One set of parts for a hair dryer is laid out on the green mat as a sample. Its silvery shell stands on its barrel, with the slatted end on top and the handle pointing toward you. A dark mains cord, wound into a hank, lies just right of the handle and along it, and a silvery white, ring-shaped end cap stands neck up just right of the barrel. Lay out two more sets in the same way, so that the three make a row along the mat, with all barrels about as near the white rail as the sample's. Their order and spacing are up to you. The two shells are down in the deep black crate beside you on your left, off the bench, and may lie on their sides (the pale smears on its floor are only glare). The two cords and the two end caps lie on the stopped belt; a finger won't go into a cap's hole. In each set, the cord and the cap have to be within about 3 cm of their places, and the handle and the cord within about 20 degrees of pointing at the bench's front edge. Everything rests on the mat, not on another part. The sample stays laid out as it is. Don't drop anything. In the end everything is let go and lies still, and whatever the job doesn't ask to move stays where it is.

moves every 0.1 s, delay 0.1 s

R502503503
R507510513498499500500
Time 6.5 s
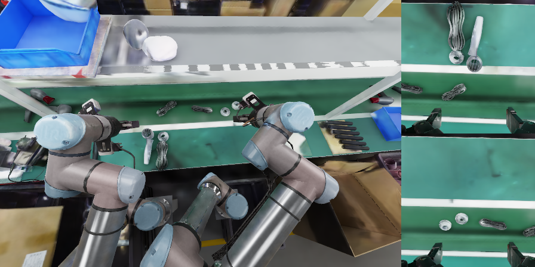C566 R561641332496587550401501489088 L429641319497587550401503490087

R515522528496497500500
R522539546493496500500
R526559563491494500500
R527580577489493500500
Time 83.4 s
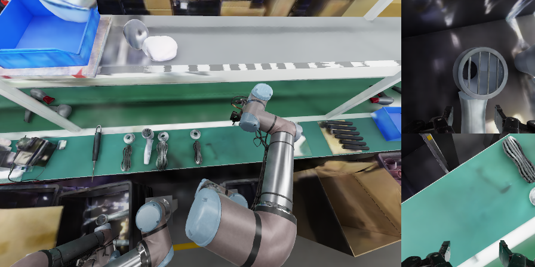C566 R570688344501600501412500547069 L359806171484597518510483598059

L500519504
L500509502
L500504501
hold
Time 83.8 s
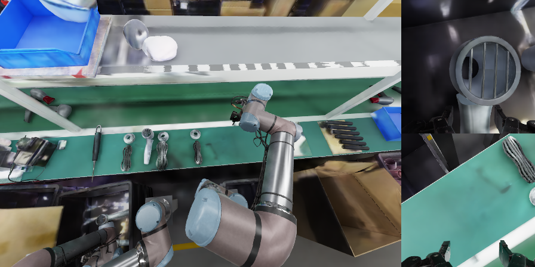C566 R570688344501600501412500547069 L359814173484597519510482598059

hold
hold
hold
hold
L500499500500500500460
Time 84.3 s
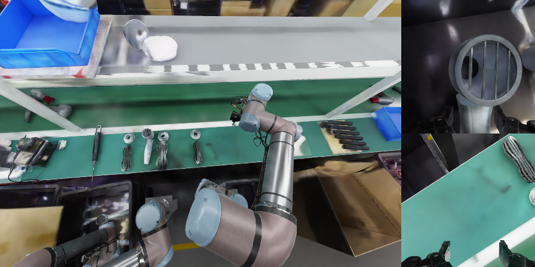C566 R570688344501600501412500547069 L359815173484597519510482598059

L500499500500500500460
L500499500500500500460
hold
L500499500500500500460
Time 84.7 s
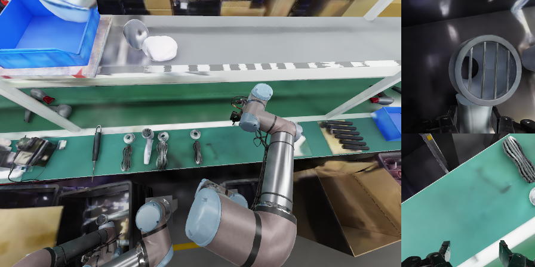C566 R570688344501600501412500547069 L359815173484597519510482598042

L500500500500500500464
L500500500500500500464
L500500500500500500464
hold
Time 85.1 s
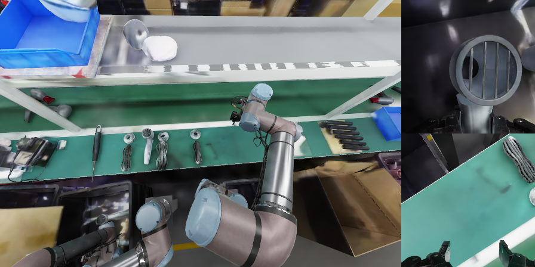C566 R570688344501600501412500547069 L359814173484597519510482598036

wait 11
L499491500
L498469502
L498440505500501500490
L502414509500502500490
L509398513
L515399516500503500490
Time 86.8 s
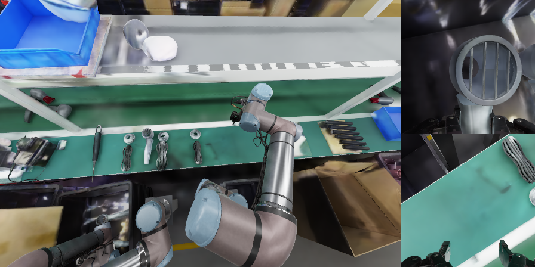C566 R570688344501600501412500547069 L359802174484597519511482598036

L517417515
L514443511
L510467507
L506483504
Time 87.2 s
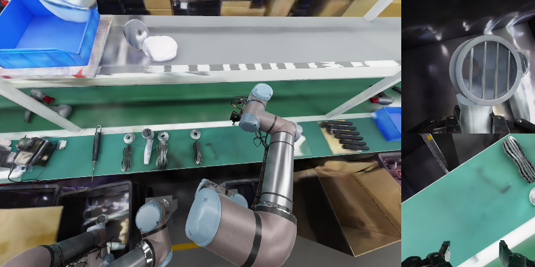C566 R570688344501600501412500547069 L362782177484597520513482598036

L503492502
L502496501
L501498501
hold
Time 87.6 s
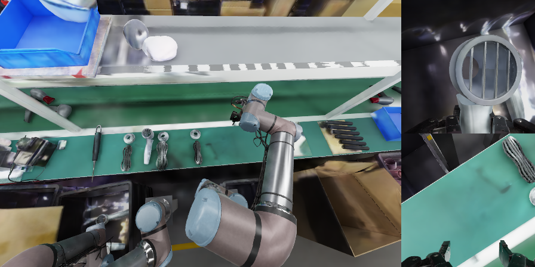C566 R570688344501600501412500547069 L363779178484597520513482598036

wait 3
L497497502500501500490
L492486510501504500490
L486468522501508500490
L480448537501512500490
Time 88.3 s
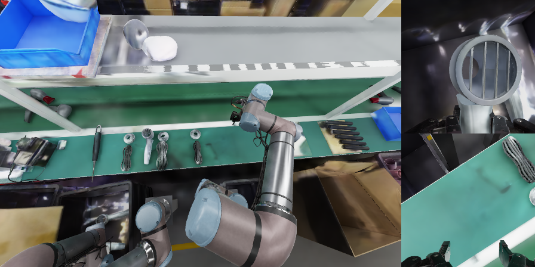C566 R570688344501600501412500547069 L363777179485597520514482597036

L478428553501517500490
L481413567500521500490
L490402578500524500490
L502397583500525500490
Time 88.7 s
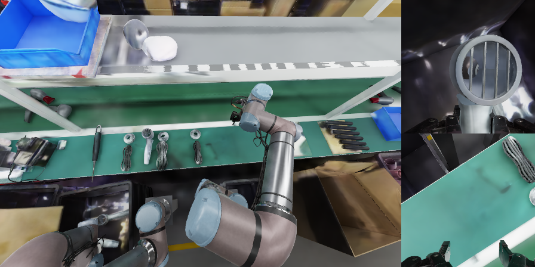C566 R570688344501600501412500547069 L357762190488597523526481595036

L507421565500520500490
L517424563501519500490
L526429559501519500490
L532433556501519500490
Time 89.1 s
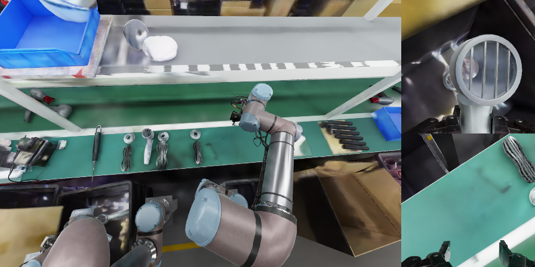C566 R570688344501600501412500547069 L358740208492597525543481588036

L534440549500517500490
L529455537500513500490
L521470524500509500490
L513483514500505499490
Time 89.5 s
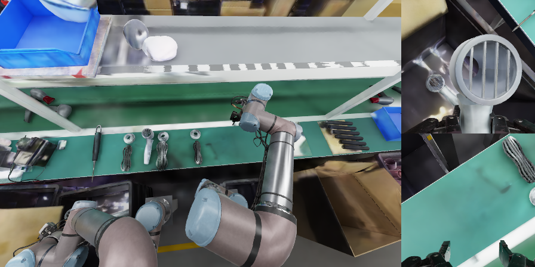C566 R570688344501600501412500547069 L366726220495596526555481581036

L507492507
L503496503
L501498502
hold
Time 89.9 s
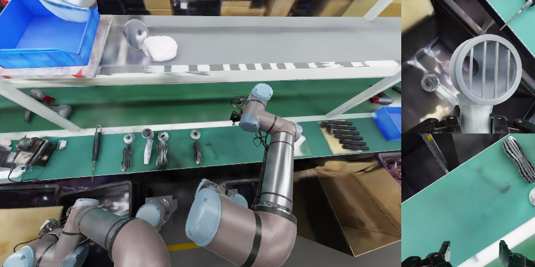C566 R570688344501600501412500547069 L368723222497596526558480579036

hold
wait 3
L496500505500502500490
L487499519500506500490
L475498543500514500490
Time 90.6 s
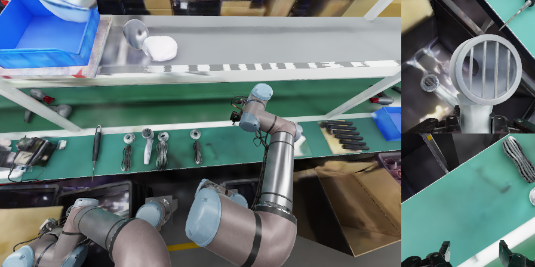C566 R570688344501600501412500547069 L368723223497596526558480579036

L463498573501522500490
L456500606501530500490
L456503638501536500490
L468504616501530500490
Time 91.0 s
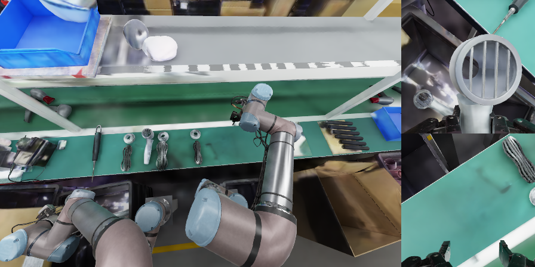C566 R570688344501600501412500547069 L360722238501596527570480569036

L477508635500533500490
L488507601500524500490
L497512622500528499490
L509516640500532499490
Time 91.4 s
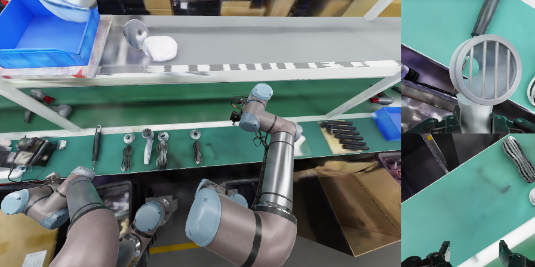C566 R570688344501600501412500547069 L353723268508596526585480548036

L511514616500526499490
L522518627500528499490
L532520624500528499490
L528516596500521500490
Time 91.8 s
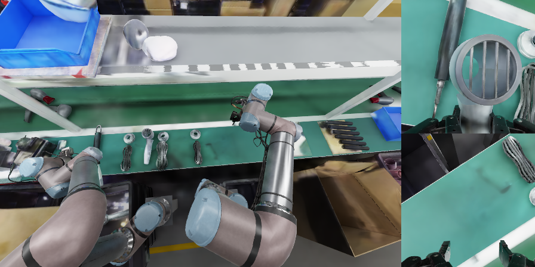C566 R570688344501600501412500547069 L356726297515596523594479527036

L531516588501520500490
L527513566501515500490
L520510546500511500490
L513507528500507500490
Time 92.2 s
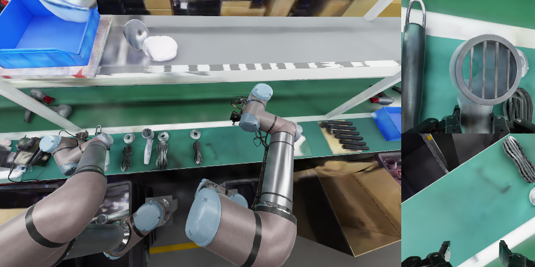C566 R570688344501600501412500547069 L363730319519596521597479511036

L507504515500504500490
L503503507
L501502503
L501502501
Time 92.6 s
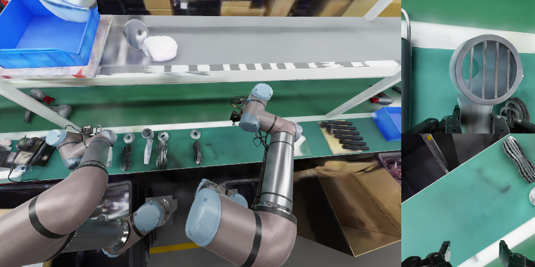C566 R570688344501600501412500547069 L365731324520596520597479507036

L500501501
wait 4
L500506501
L500518505
L500524506
L501521505
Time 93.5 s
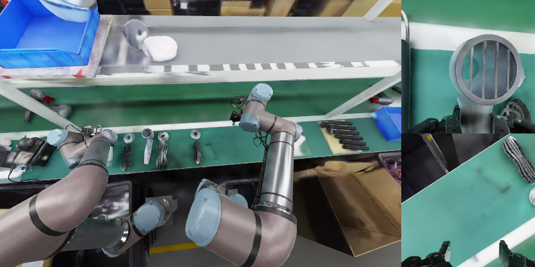C566 R570688344501600501412500547069 L365733325520596520598479506036

L501516503
L501509502
L501505501
L501503500
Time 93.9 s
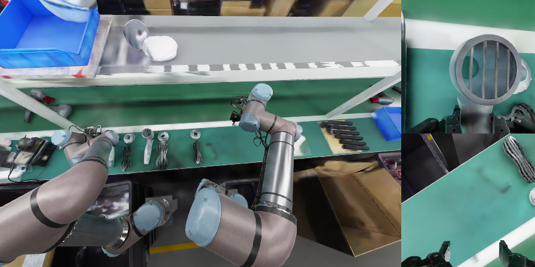C566 R570688344501600501412500547069 L365737327520596520598479506036

hold
hold
hold
hold
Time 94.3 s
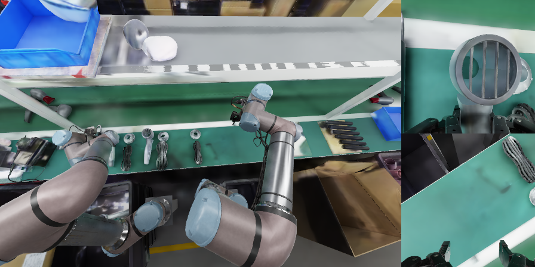C566 R570688344501600501412500547069 L365738327520596520597479506036

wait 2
L500499500500500500524
L500499500500500500524
L500499500500500500524
L500499500500500500524
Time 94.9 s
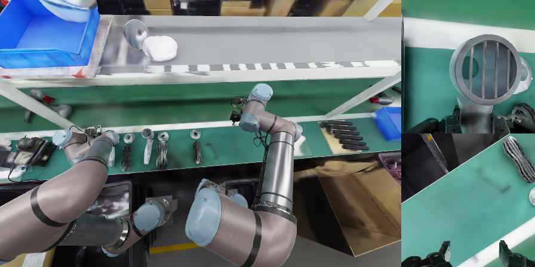C566 R570688344501600501412500547069 L365738326520596520597479506036

L498493499500500500523
L497487498500500500508
L496482497
L494478496
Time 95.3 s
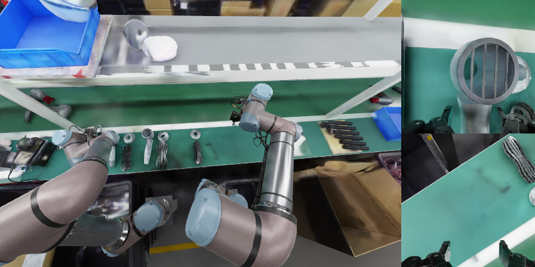C566 R570688344501600501412500547069 L365737326520596520597478506060

L494477495
L494476495
L494476495
L495479496
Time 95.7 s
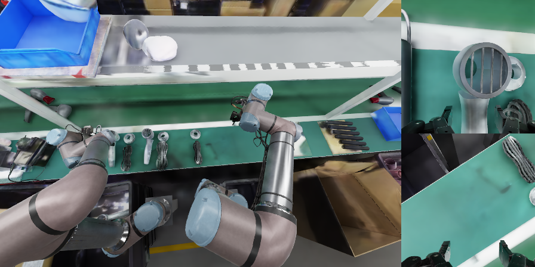C566 R570688344501600501412500547069 L364731325520596520597478506060

L496484497
L497490498
L498494499
L498497500
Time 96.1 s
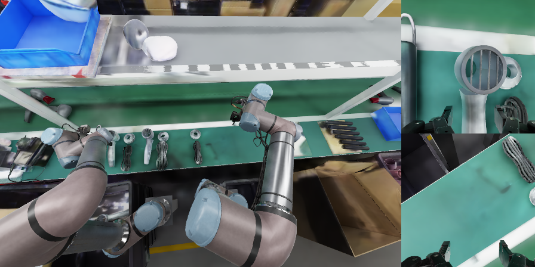C566 R570688344501600501412500547069 L363727324520596520597478506060

L499498500
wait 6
L498502491499497499500
L492506466498491498500
L487513428496483497500
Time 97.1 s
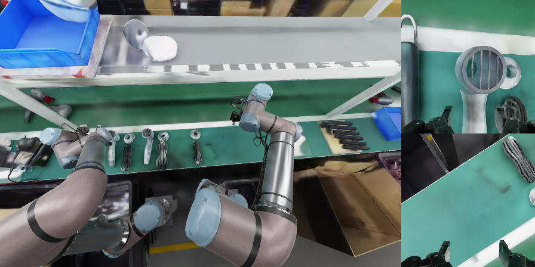C566 R570688344501600501412500547069 L363727324520596520597478507060

L487522384493473495500
L490519397494476495500
L498525369493469494500
L502519400494476495500
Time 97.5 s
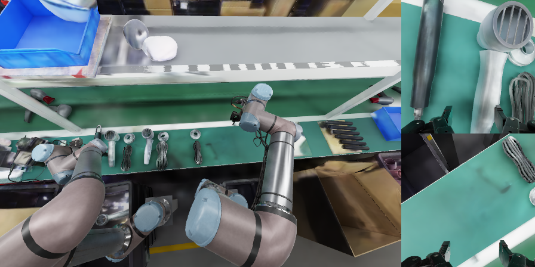C566 R570688344501600501412500547069 L360730306520596519595476522060

L515525374493468493500
L533530354492462492500
L531526379493468493500
L549530368493463492500
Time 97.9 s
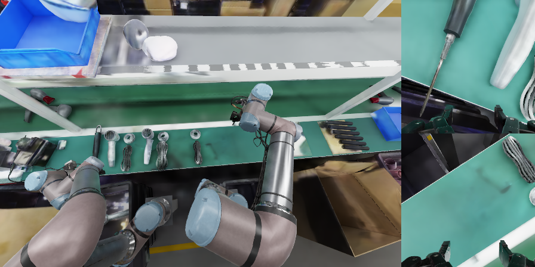C566 R570688344501600501412500547069 L361736273520596519583473549060

L541522406495473494500
L555525400494470492500
L565526404494469492500
L570526410495469492500
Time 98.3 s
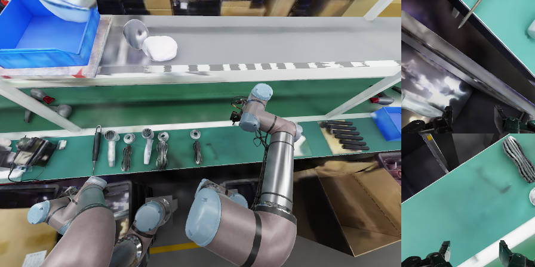C566 R570688344501600501412500547069 L372742246521596519566472570060

L562522428496474493500
L546515452497482495500
L529510472498489497500
L516505486499494498500
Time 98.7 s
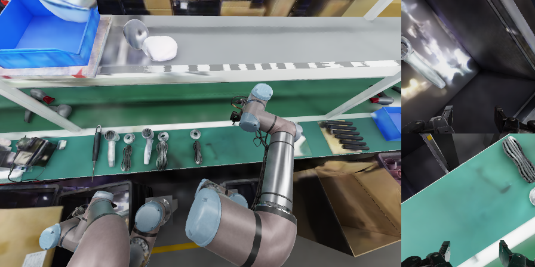C566 R570688344501600501412500547069 L386747228522595521547471583060

L508503493499497499500
L504502497
L502501499
hold
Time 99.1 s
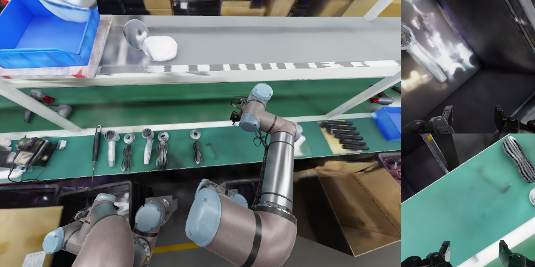C566 R570688344501600501412500547069 L388748226522595521544471585060

hold
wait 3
L496502500500499500500
L486507497499495500500
L472516493498488501500
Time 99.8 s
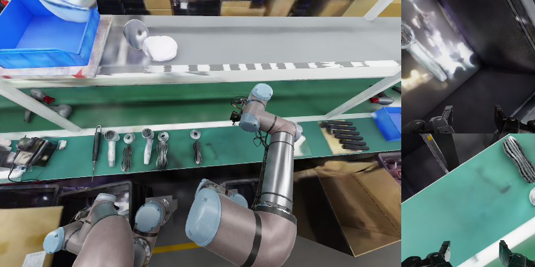C566 R570688344501600501412500547069 L389748225522595520543472586060

L456528488497481501500
L443541482495474502500
L434555475494468502500
L431568468494464502500
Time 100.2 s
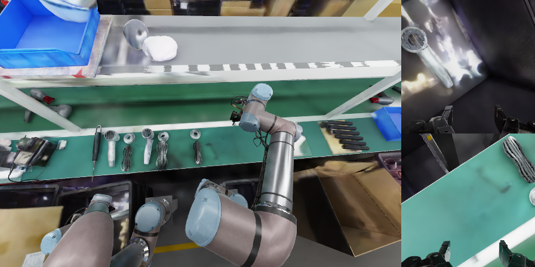C566 R570688344501600501412500547069 L379754223518596521532474591060

L434577462494462502500
L441582459494462502500
L452581459495465502500
L464573463496470502500
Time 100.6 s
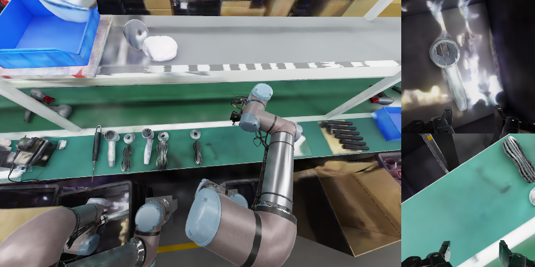C566 R570688344501600501412500547069 L363771215510597520503479598060

L476558470497477501500
L486539480498485501500
L493524487499491500500
L497513493500495500500
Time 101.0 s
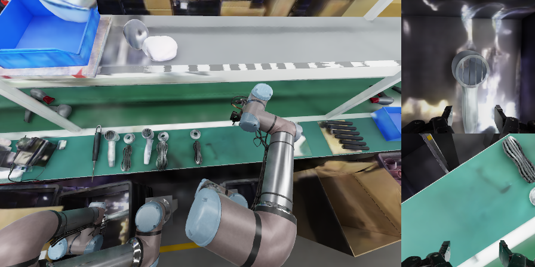C566 R570688344501600501412500547069 L356784209505598519484482597060

L499506496
L499503498
hold
hold
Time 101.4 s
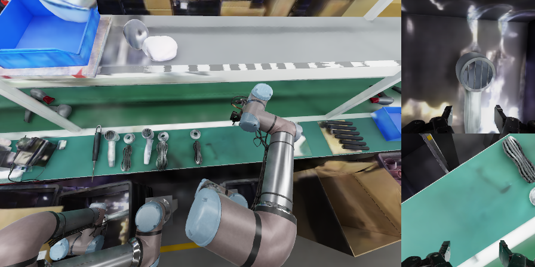C566 R570688344501600501412500547069 L356787207504598519480482596060

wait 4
L500508502
L498527506
L497553512
L499575518
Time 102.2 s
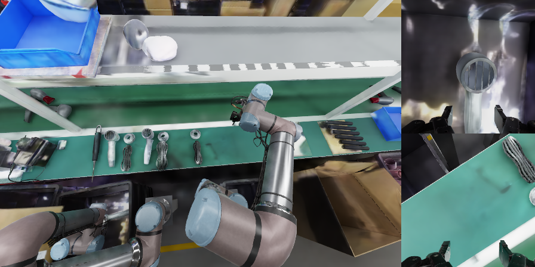C566 R570688344501600501412500547069 L355789207504598519480482596060

L504586520
L507577517
L507556513
L506535508
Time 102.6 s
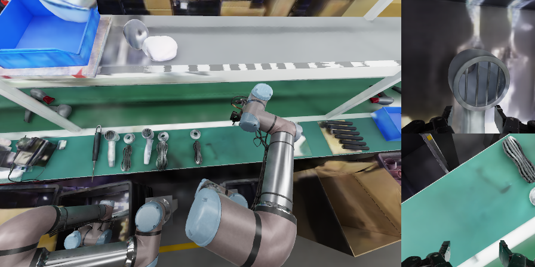C566 R570688344501600501412500547069 L355808211504598519480482596060

L503518504
L502509502
L501504501
hold
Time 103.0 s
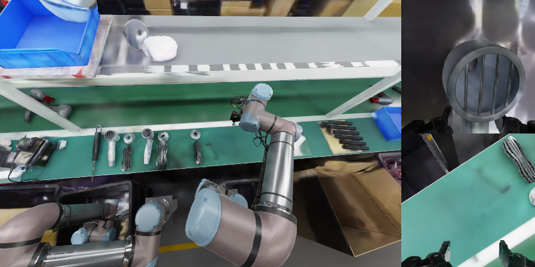C566 R570688344501600501412500547069 L357814212504598519480482596060

hold
hold
hold
hold
L499499500500500500460
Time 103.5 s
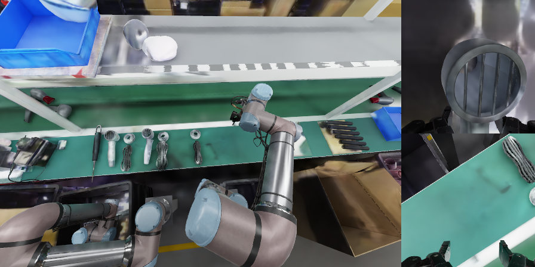C566 R570688344501600501412500547069 L357815213504598519480482596060

L499499500500500500460
L499499500500500500460
hold
L499499500500500500460
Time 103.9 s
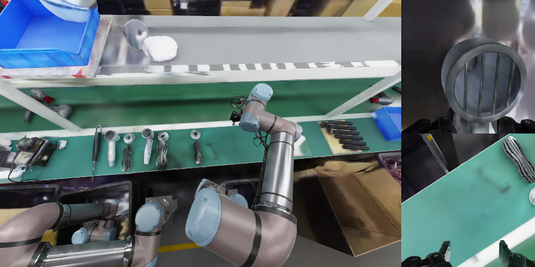C566 R570688344501600501412500547069 L357815213505598519480482596043

L500499500500500500464
L500499500500500500464
L500500500500500500464
hold
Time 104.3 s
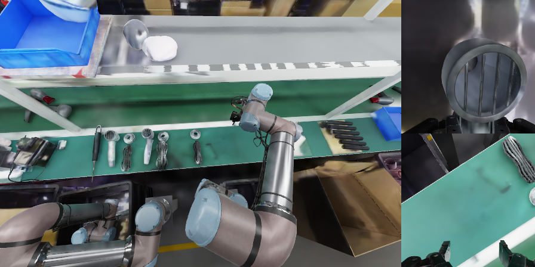C566 R570688344501600501412500547069 L356815213504598519480482596036

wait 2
L501492499
L503471497499498500490
L507443494499495501490
L515418491498493501490
L524404489498491501490
L531406488499491501490
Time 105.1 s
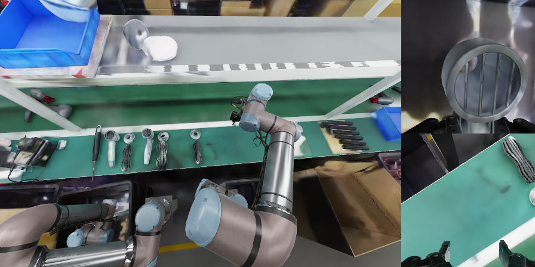C566 R570688344501600501412500547069 L358803212503598519477483596036

L530424490499492501490
L524448493499494501490
L516470495499496501490
L509484497
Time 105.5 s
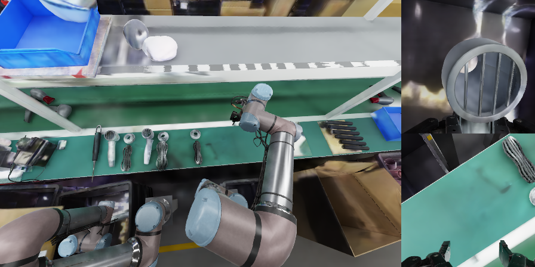C566 R570688344501600501412500547069 L364784209501598518471483594036

L505493498
L502497499
L501498499
hold
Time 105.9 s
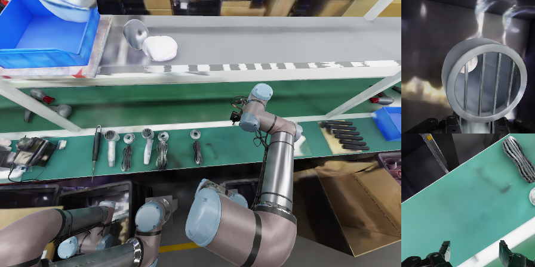C566 R570688344501600501412500547069 L366781209501599517470484594036

hold
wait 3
L499500501
L497497504501501499490
L493492508
